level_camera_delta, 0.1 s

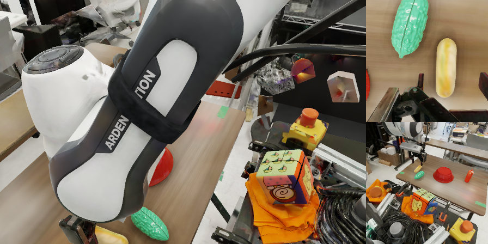R -149 508 309, 0 100 0, -34 0 -94, 72. Camera 570, 0 64 77, 100 0 0

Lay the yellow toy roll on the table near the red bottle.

R496528502500500500499
